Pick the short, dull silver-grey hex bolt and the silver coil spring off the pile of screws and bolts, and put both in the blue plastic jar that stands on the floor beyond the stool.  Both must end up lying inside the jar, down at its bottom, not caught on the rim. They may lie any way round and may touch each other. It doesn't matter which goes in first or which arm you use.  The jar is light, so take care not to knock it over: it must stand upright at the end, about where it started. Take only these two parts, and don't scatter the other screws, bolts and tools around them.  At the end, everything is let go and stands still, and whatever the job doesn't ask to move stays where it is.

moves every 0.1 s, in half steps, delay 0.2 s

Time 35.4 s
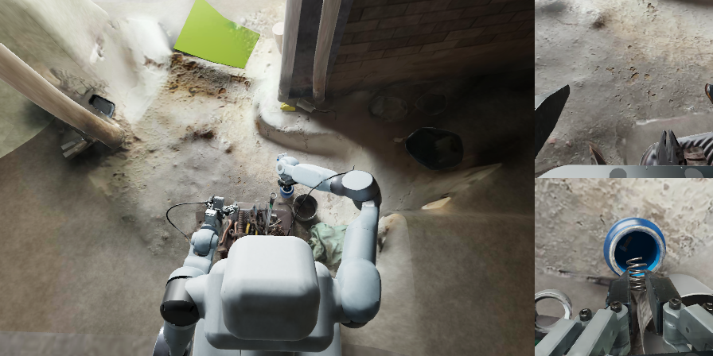C569 R529857371506600507597493522013e581728322 L455830352517560578597501478101e428772204

R501516502
R501510502e488492507
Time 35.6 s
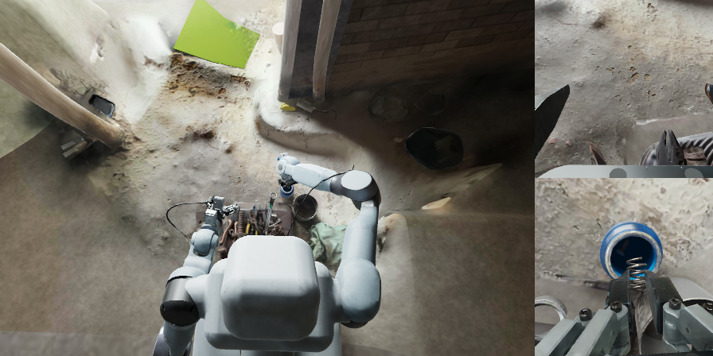C569 R529858372506600507597493522013e581728322 L455830352517560578597501478101e428772204

Re490488508
R501498504
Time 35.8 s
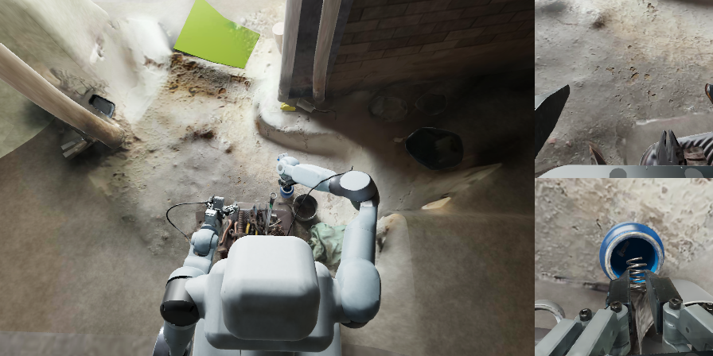C569 R529859372506600507597493522013e580729322 L455830352517560578597501478101e428772204

R500496504
hold
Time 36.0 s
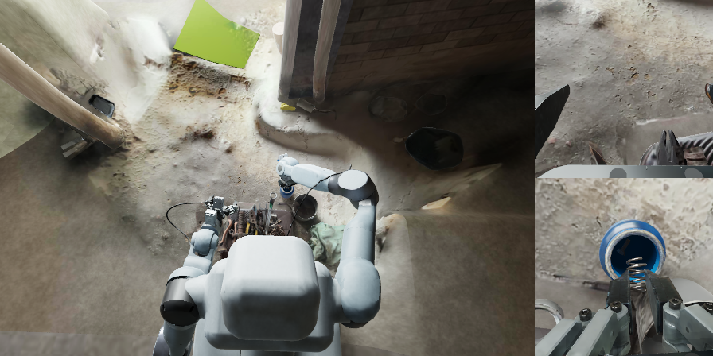C569 R529860372506600507597493522013e579728323 L455830352517560578597501478101e428772204

hold
hold
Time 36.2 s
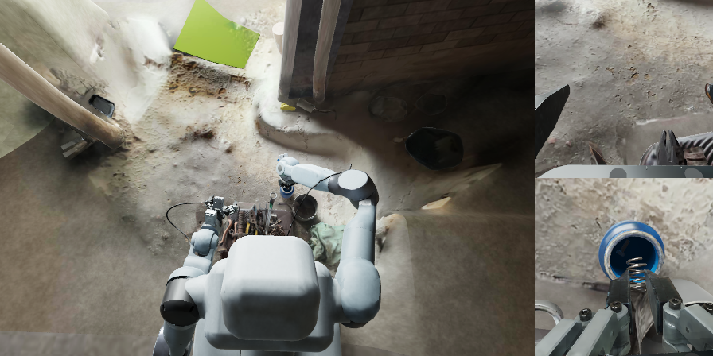C569 R529859372506600507597493522013e579728323 L455830352517560578597501478101e428772204

hold
R499520503
R500540504
R502534499
R506528500
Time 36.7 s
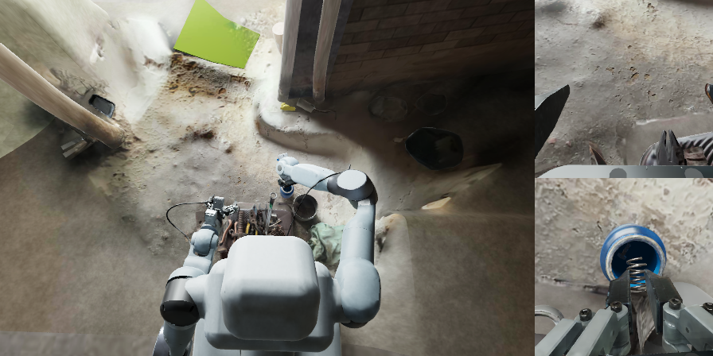C569 R529861373506600507597493522013e578729323 L455830352517560578597501478101e428772204

R504528505
R504532500
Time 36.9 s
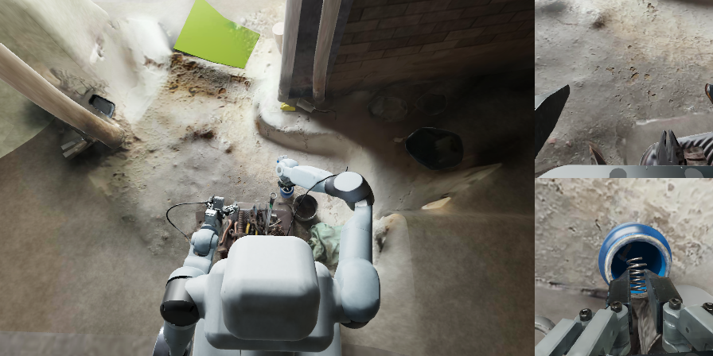C569 R529865373506600507597493522013e576731322 L455830352517560578597501478101e428772204

R504520499
R504514500
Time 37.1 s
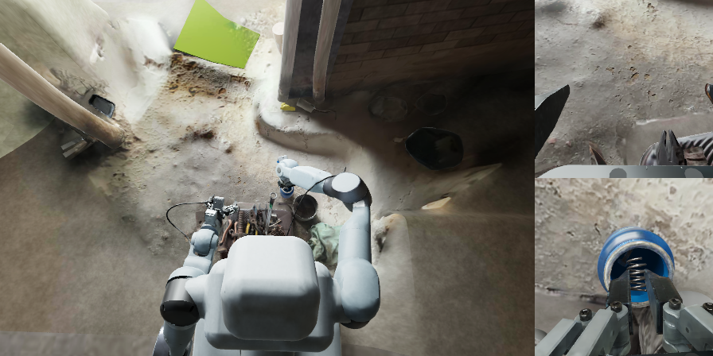C569 R529867373506600507597493522013e574733322 L455830352517560578597501478101e428772204

R503516501e486502503
R502518499e484502502
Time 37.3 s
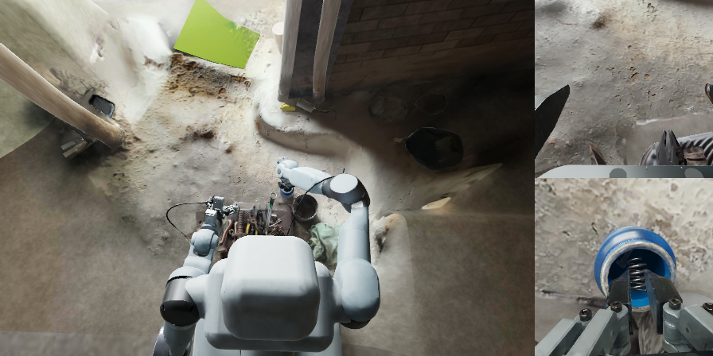C569 R529869373506600507597493521013e573734322 L455830352517560578597501478101e428772204

R503516501
R503514503
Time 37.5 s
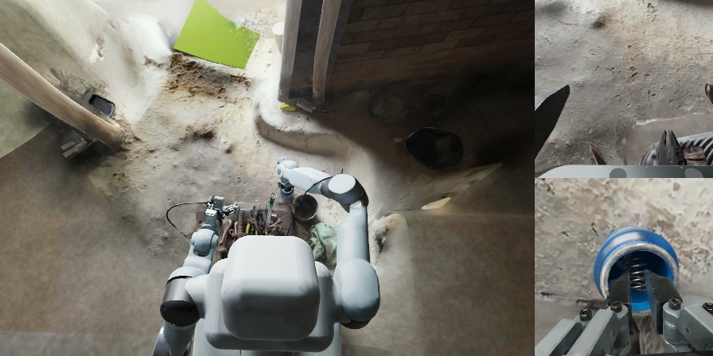C569 R529871373506600507597493522013e572734322 L455830352517560578597501478101e428772204

R504518499
R502512499
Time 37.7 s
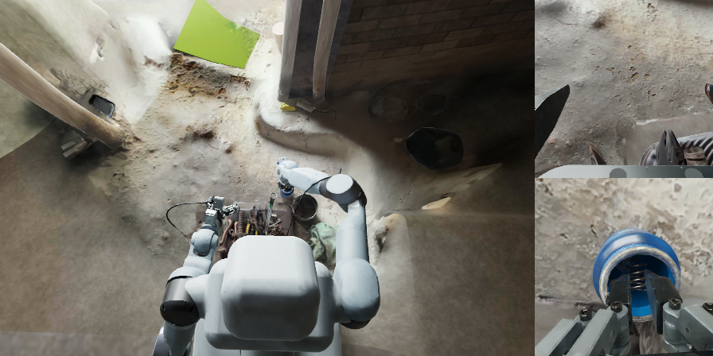C569 R529872373506600507597493522013e571735322 L455830352517560578597501478101e428772204

R502506499
hold
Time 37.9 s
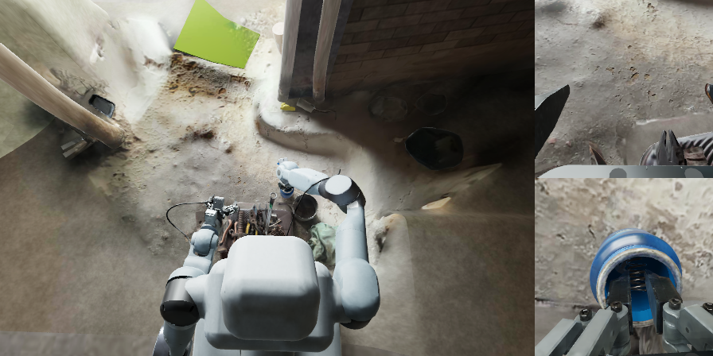C569 R530873373506600507597493522013e570736322 L455830352517560578597501478101e428772204

hold
hold
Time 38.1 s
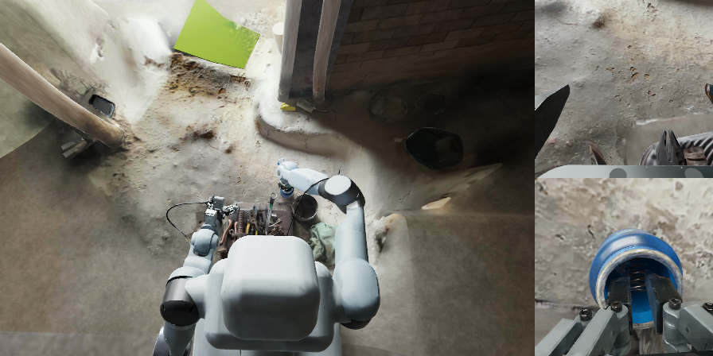C569 R530874373506600507597493521013e570736321 L455830352517560578597501478101e428772204

R499502498500500500514
R499500498500500500508
R499500498500500500506
hold
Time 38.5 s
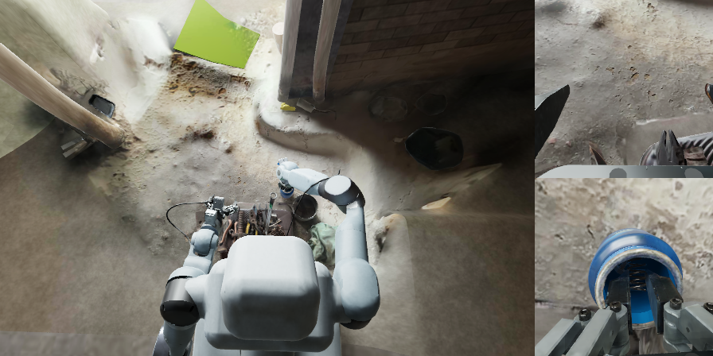C569 R530874373506600507597493521017e570736321 L455830352517560578597501478101e428772204

hold
hold
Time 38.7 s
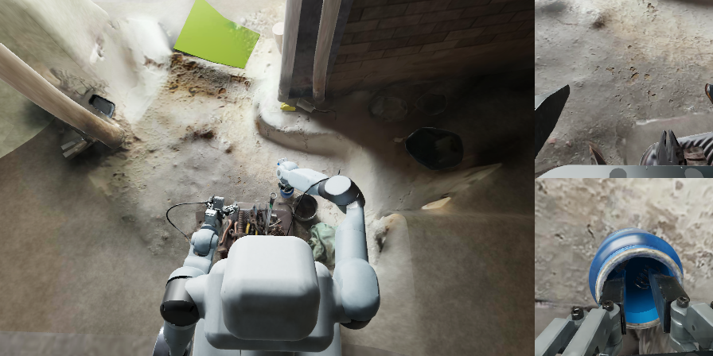C569 R530874373506600507597492522021e570736321 L455830352517560578597501478101e428772204

R497482499
R497462499
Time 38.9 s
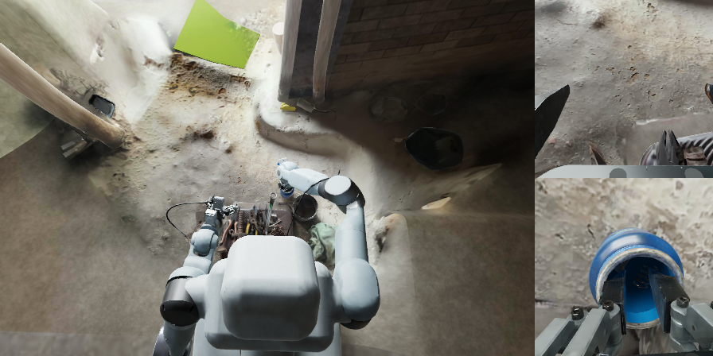C569 R530874373506600507597492522021e570736321 L455830352517560578597501478101e428772204

R494432500
R492414496
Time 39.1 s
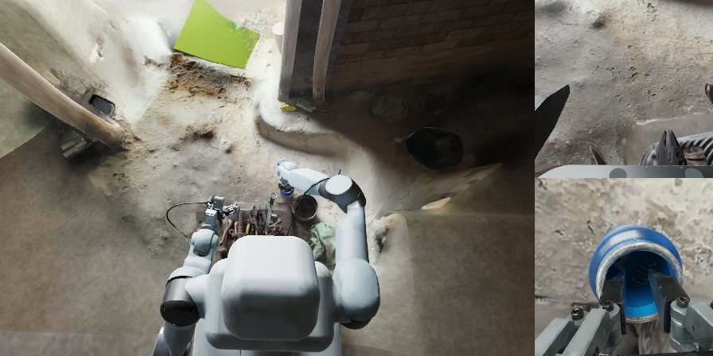C569 R530872372507600507597492522021e571735322 L455830352517560578597501478101e428772204

R490404489499498503506
R489402481499498503506
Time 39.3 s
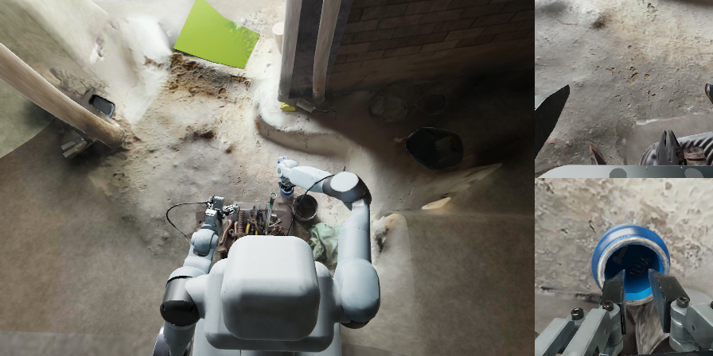C569 R530865373507600507597492521021e575730323 L455830352517560578597501478101e428772204

R494406466501498502528
R495412453501498502525
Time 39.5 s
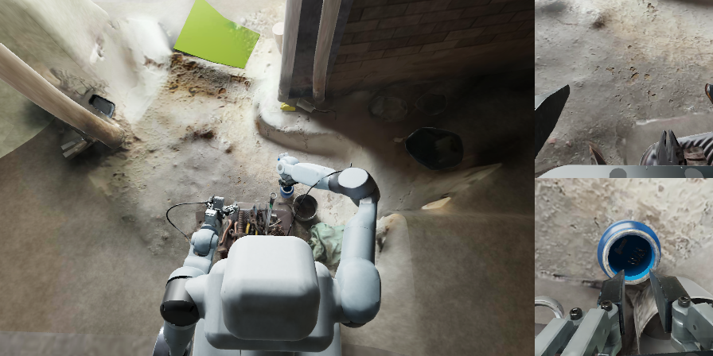C569 R530855371507600507597492521024e580723324 L455830352517560578597501478101e428772204

R493448464498498501517
R491482486499498503505
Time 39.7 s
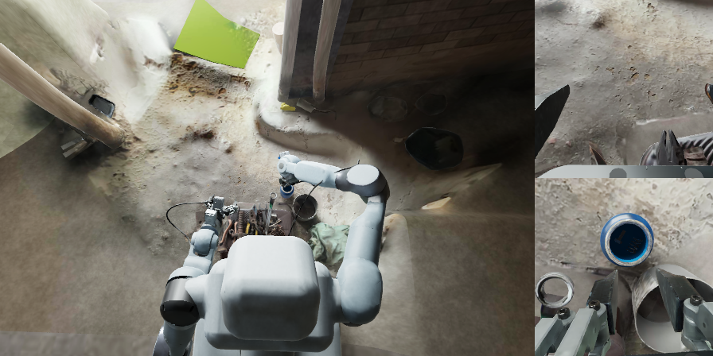C569 R530846368507600507597492521039e585717324 L455830352517560578597501478101e428772204

R497498497
hold
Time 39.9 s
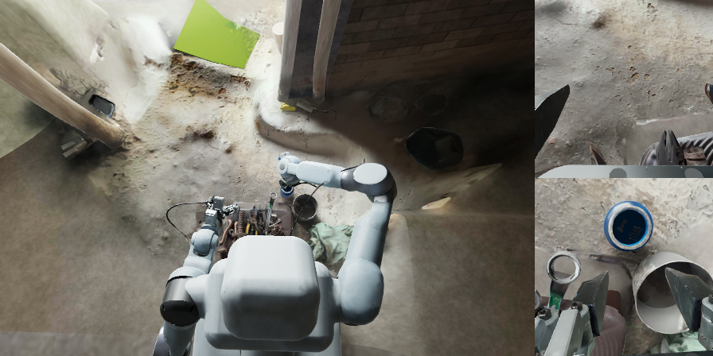C569 R529841365506600507597493521049e588714324 L455830352517560578597501478101e428772204

hold
hold
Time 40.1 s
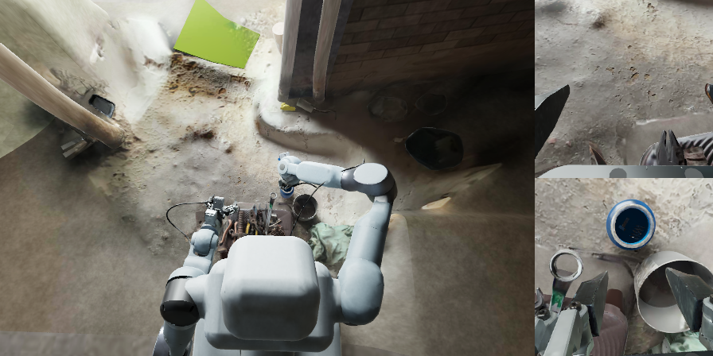C569 R529841365506600507597493522050e588714323 L455830352517560578597501478101e428772204

hold
hold
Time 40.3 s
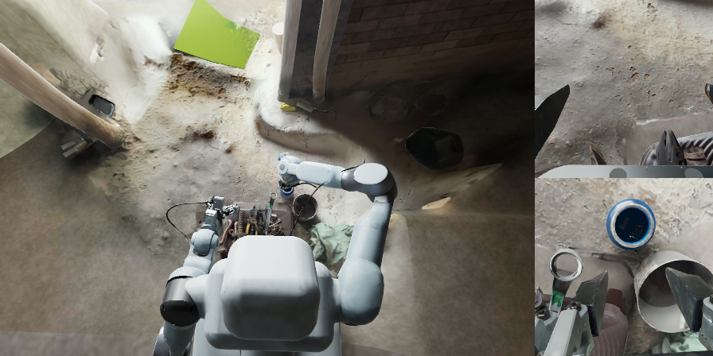C569 R529841365506600507597493522050e588714323 L455830352517560578597501478101e428772204

hold
hold
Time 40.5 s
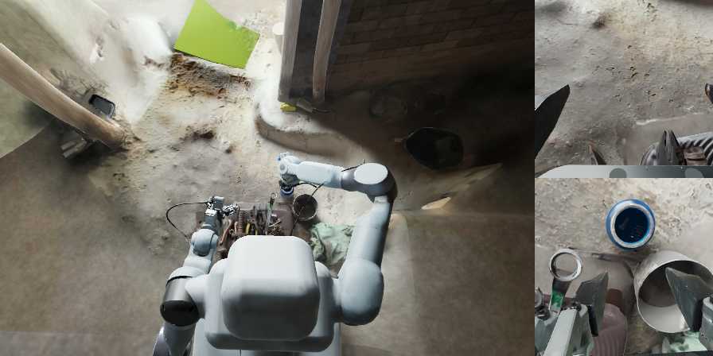C569 R529841365506600507597493522050e588714323 L455830352517560578597501478101e428772204

hold
hold
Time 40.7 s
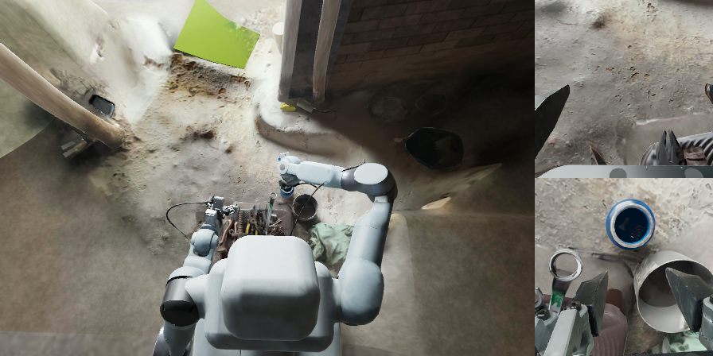C569 R529841365506600507597493522050e588714323 L455830352517560578597501478101e428772204

hold
hold
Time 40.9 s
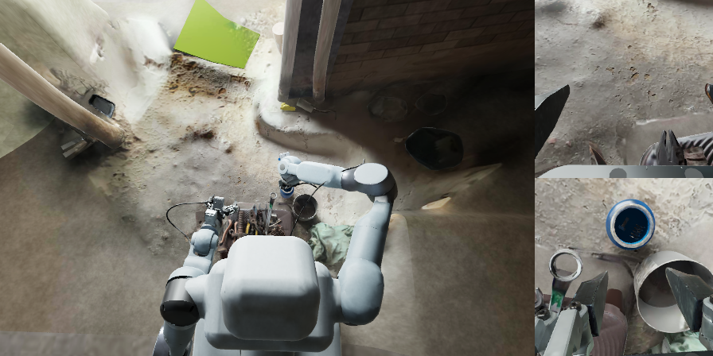C569 R529841365506600507597493522050e588714323 L455830352517560578597501478101e428772204

hold
hold
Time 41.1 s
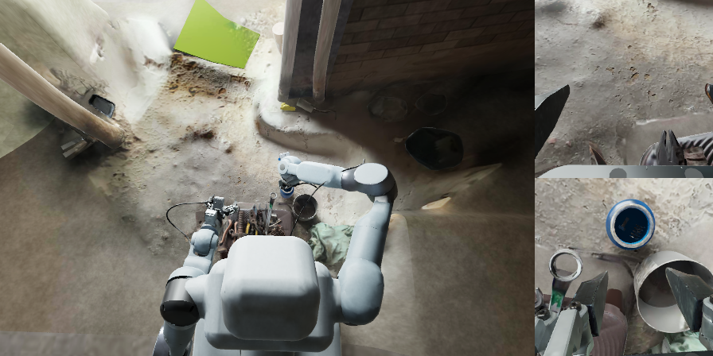C569 R529841365506600507597493522050e588714323 L455830352517560578597501478101e428772204

hold
hold
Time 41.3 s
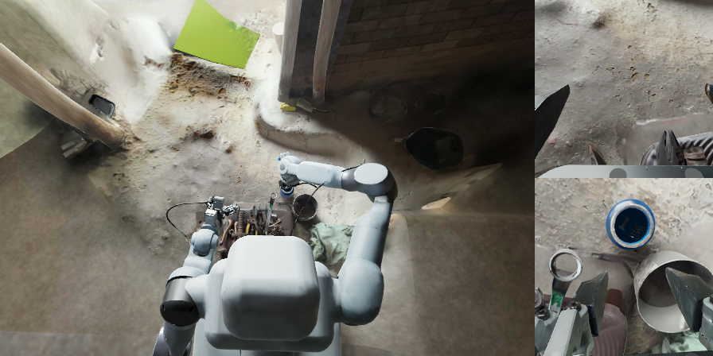C569 R529841365506600507597493522050e588714323 L455830352517560578597501478101e428772204

done
